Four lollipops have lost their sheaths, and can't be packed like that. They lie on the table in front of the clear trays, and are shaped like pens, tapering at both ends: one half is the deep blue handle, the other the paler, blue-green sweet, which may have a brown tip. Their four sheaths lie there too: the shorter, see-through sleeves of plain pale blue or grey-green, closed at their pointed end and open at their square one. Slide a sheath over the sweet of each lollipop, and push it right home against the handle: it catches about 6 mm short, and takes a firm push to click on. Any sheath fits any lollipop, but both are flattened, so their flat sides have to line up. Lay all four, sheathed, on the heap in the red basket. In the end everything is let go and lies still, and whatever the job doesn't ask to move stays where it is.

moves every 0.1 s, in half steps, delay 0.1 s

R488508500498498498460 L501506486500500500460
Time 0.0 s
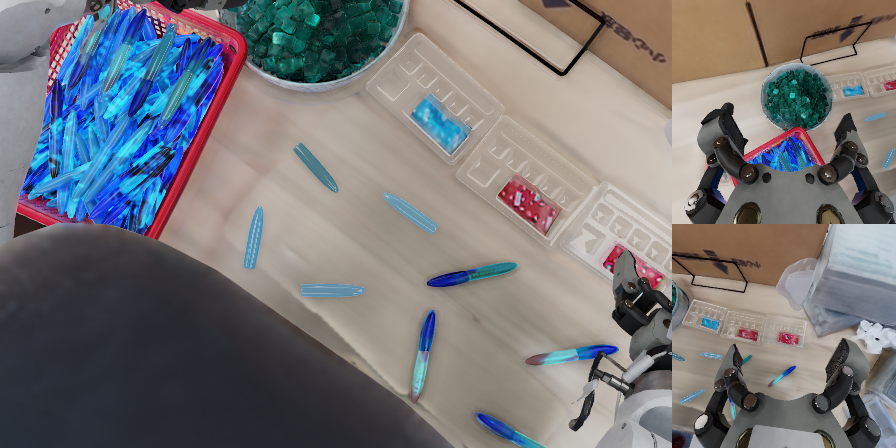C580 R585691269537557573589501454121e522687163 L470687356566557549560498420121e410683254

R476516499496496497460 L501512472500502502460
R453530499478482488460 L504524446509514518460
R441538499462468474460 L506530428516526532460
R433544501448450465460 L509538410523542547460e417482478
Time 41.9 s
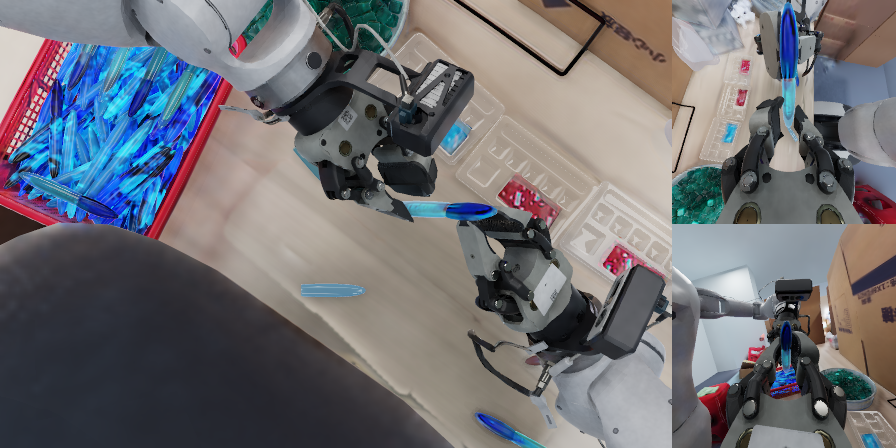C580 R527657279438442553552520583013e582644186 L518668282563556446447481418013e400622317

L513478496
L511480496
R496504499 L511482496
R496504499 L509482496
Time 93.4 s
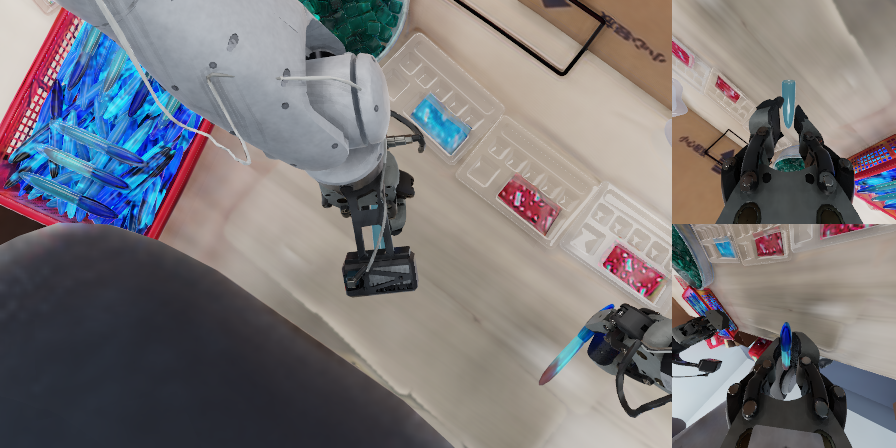C580 R564699259455580540563560451013e587606170 L511712288531592475405528483013e439598315

R469426514577458521490e496552436 L485462503450464466490e370546530
R464428517584464520490 L492462498445466467490
R464434517584470516490 L492464500445470471490
R460438517587478515490 L496464501442472472490
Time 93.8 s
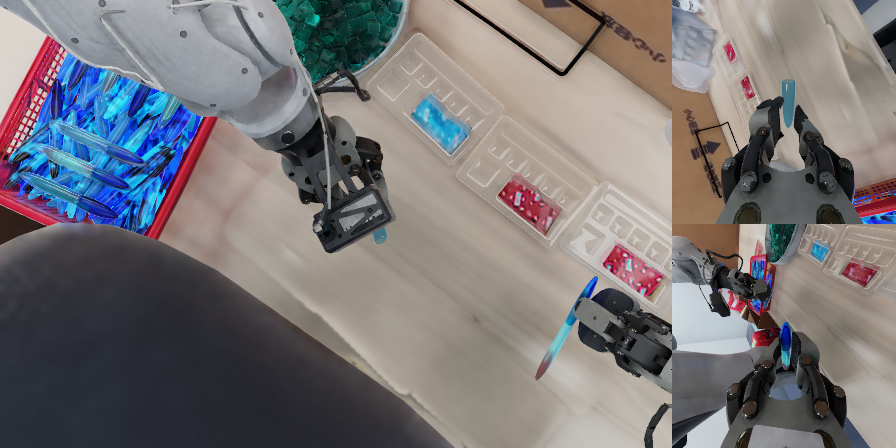C580 R555683264431540561559579515013e587615161 L510704287558567454420535451013e418606320

R456440518587484515490 L495466503442474474490
R448440518587490513490e489602484 L500466500439478478490e456564496
R438438525586506509490e486604489 L504464499439480478490e471566494
R464454515566508509490e502524529 L504480503464488487490
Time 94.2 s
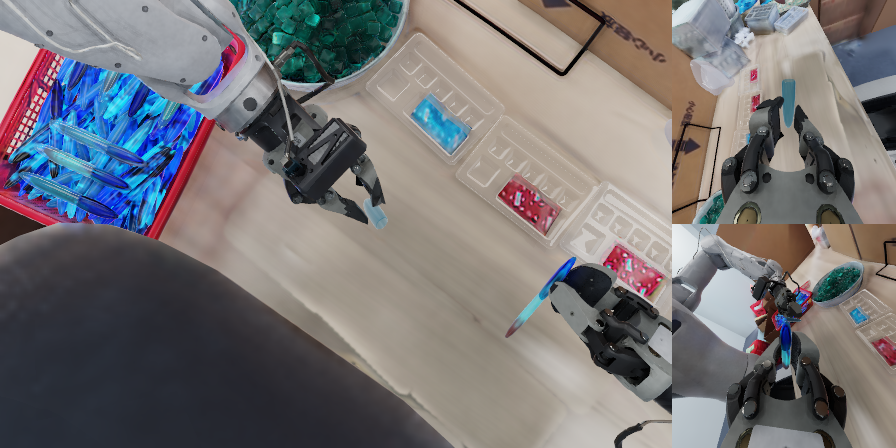C580 R547672269426501567553562558013e587622164 L510695287575532442435521427013e410615319

R478470500540496512490e517418622 L497500504490496498490
R458454508559496513490e515458623 L506484499479496492490
R441430519584502510490e504514615 L514468492458494484490
R423426528591510516490e490560604 L515476487458494486490
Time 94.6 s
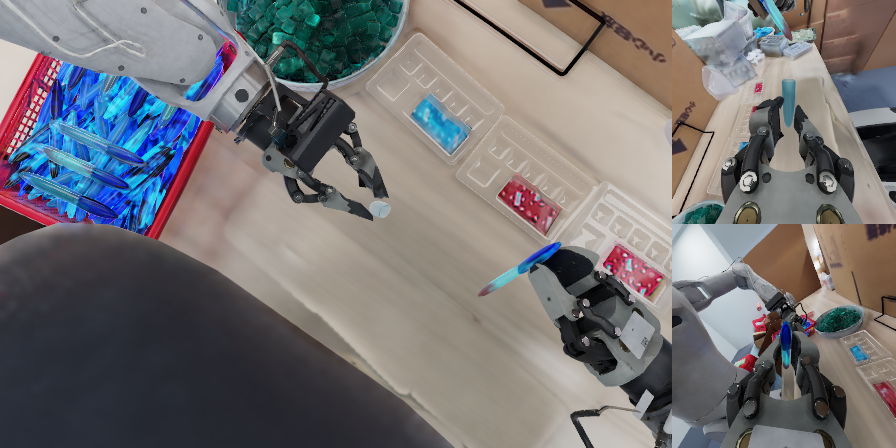C580 R542665273429477567553544572013e587627174 L511691286579515440439510422013e410621319

R402434530587510523490e477592599 L517480485465496489490
R411468526555502523490e471592576 L517484487481500494490
R440502523521498518490 L516488491494500499490
R481508515506500509490 L509492496e494506499
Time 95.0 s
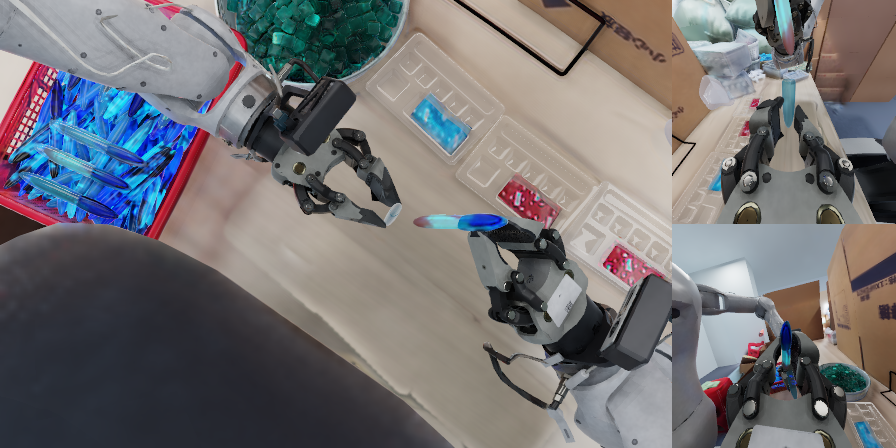C580 R528657278437443553553519583013e584637188 L514688284580503440440500420013e412626318

R491504504 L504494499e492506498
hold
hold
hold
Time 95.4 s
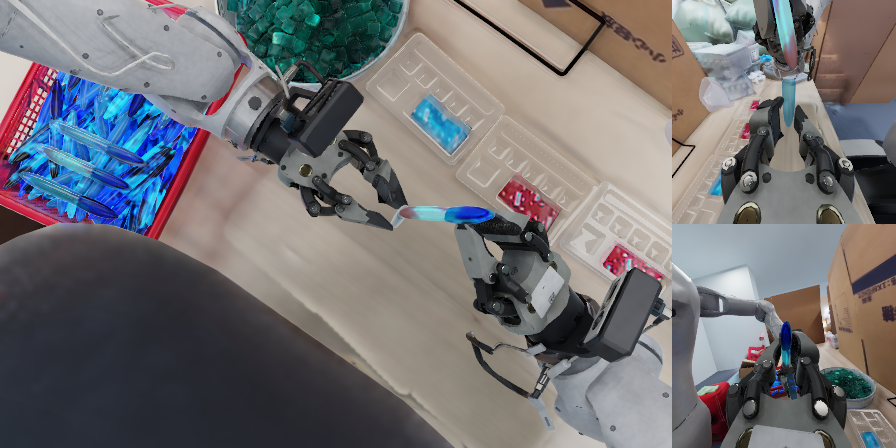C580 R527658279438442553552519583013e583640190 L515687284580502440440500420013e411626318

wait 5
L494490501507502505490
L489482502514502513490
L491474502511500514490
L494476499506500513490
L496480497502500511490
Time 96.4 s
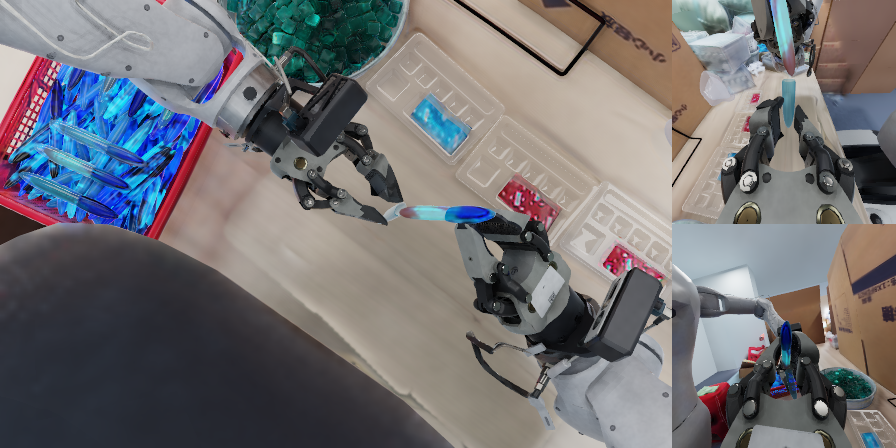C580 R527658279438442553552519583013e583640190 L513684284579515440440500420013e407620319

L498484498501500506490
L494488497499500506490
L493490497499498506490
L492488498500498508490
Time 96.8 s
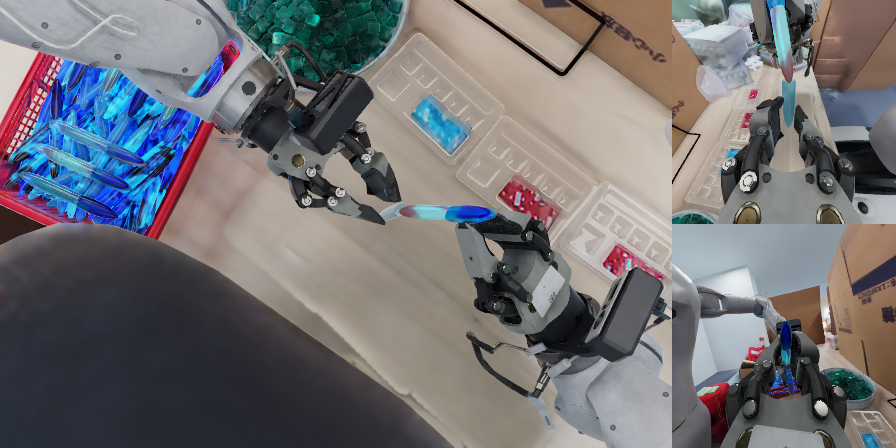C580 R527658279438441552552519583013e583640190 L512682284578519441440497420013e405617318

L492488498504500513490
L494484501504500521490
L496482499505498527490
L500478498508498532490e487464495
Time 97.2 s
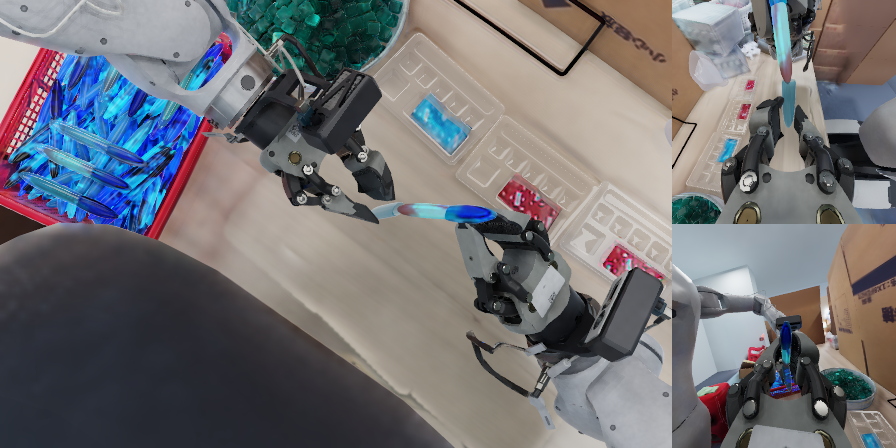C580 R527658279438442552552519583013e583640190 L511681284575533443442490419013e402611318

L501478496512500535490e496460497
L507472497510502531490
L511474496511502527490
L509484496508502514490
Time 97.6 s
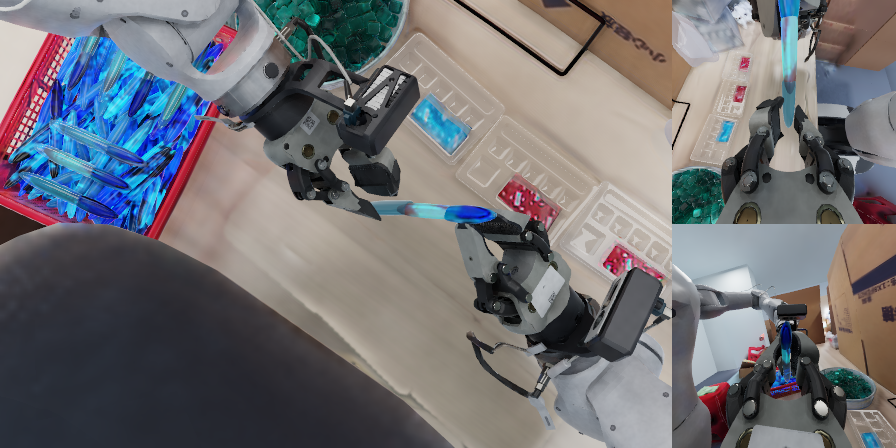C580 R527658279438442553552519583013e583640190 L511677284565554446446482417013e402604318

L505492495
hold
L499500496
L499500496
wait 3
L509488496
L518476493
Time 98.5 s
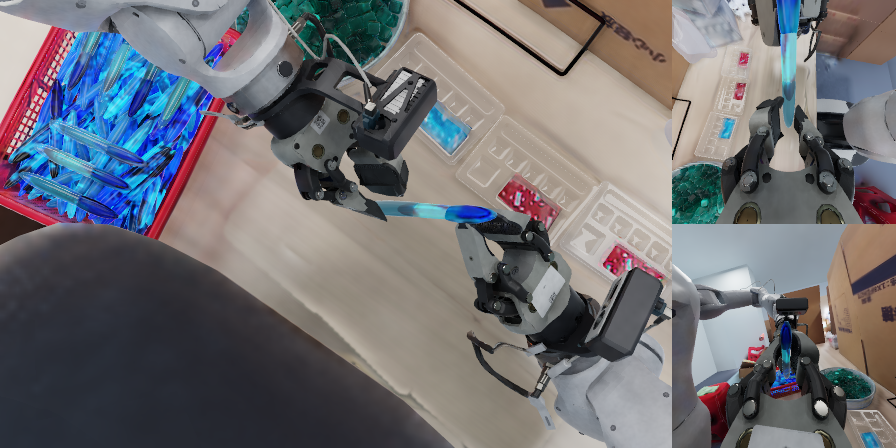C580 R527658279438442553552519583013e583640190 L512676283563556447446482418013e404601318

L524468492
L524466492
L522468494
L522470494
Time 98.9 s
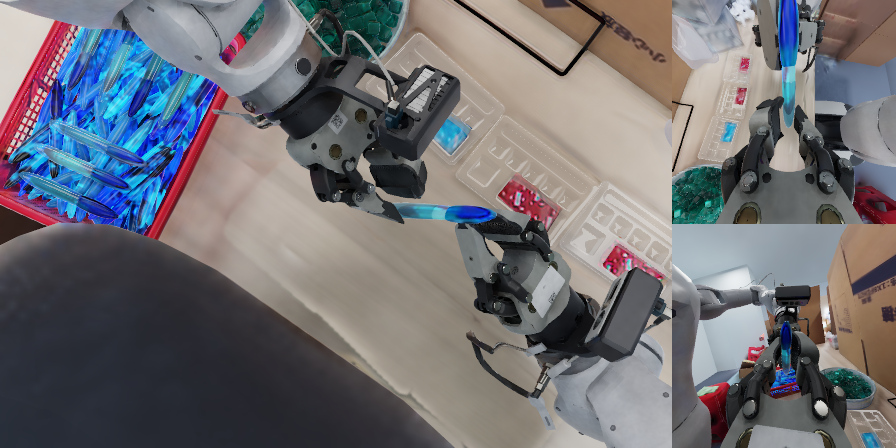C580 R527658279438442552552519583013e583640190 L516670282563556447446482418013e407599318

L520472494
L519472496
L517474495
L517476495
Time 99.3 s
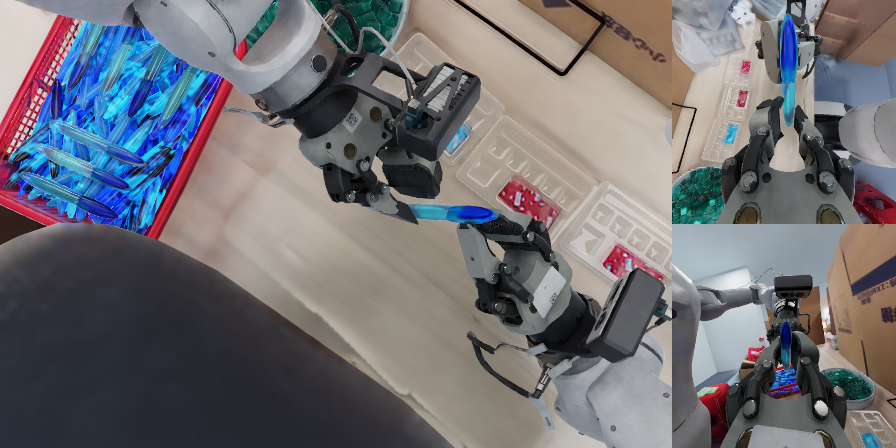C580 R527657279439441553553519583013e583640190 L518668281562557447447482417013e408597318

R496504501 L515478495e500506502
R494504501 L513480494e498506502
R494506501 L511480494497500495490
R492506500 L509480494497500495490
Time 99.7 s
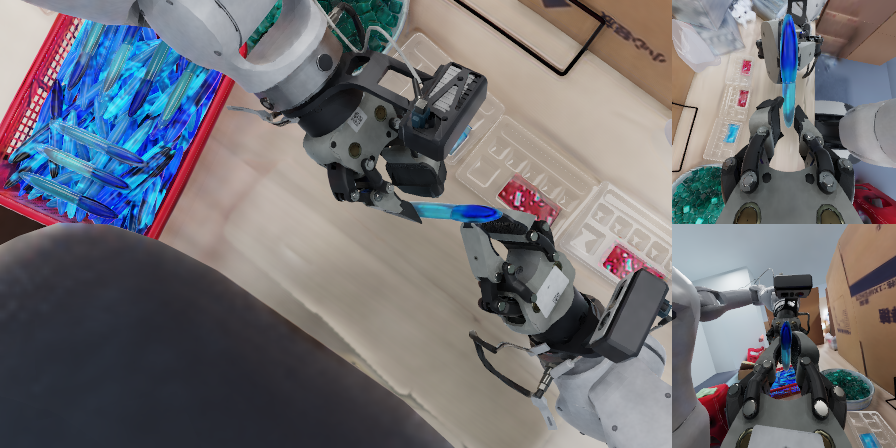C580 R528657279439441553553519583013e583640190 L519668281562558447447482417013e408597318

R492506500 L509480494497500493490
R492506500 L511480494497500493490
R492506500 L511480494497502495490
R492506500 L509480494
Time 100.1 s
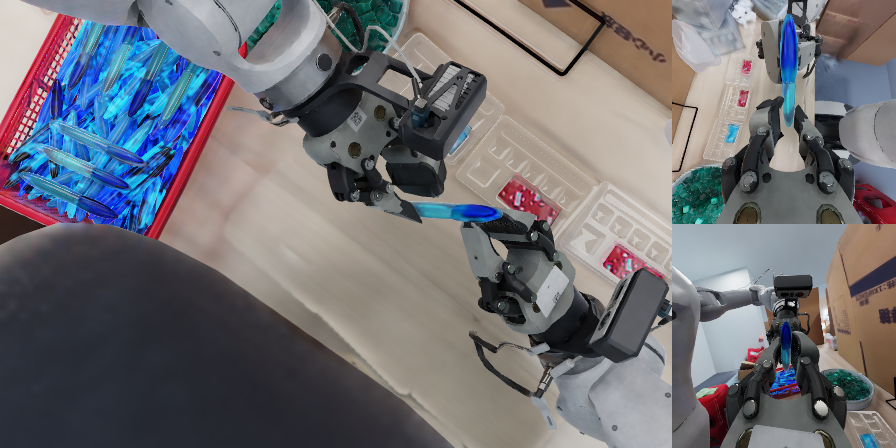C580 R528657279439441553553519583013e583640190 L519668281562558447447482417013e408598318

R492506500 L509480494
R492506500 L511480494499500494490
R492506500 L511480494499500494490
R492506498498498498522 L499494496497500493490
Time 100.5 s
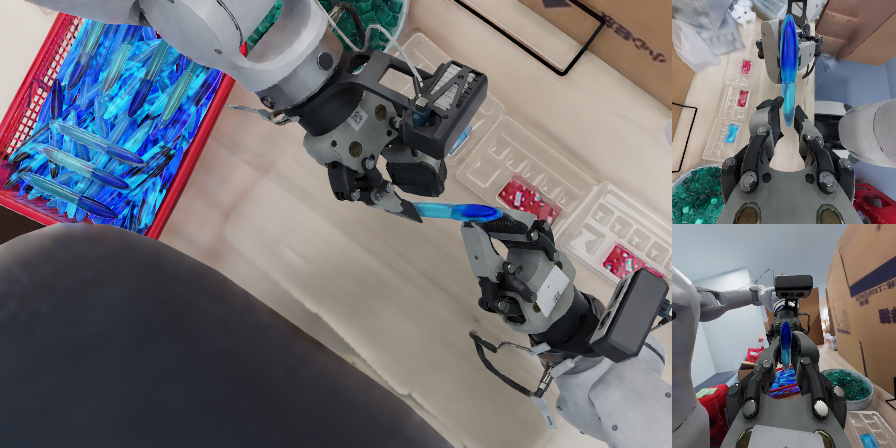C580 R528657279439441553553519583013e583640190 L519668281562558447447482417013e408598318

R492506498498498498522 L490508500497500495490
R504510491497500495517 L480506510
R518510483e501514462 L471502521
R537524466489502482500e512496429 L453500534
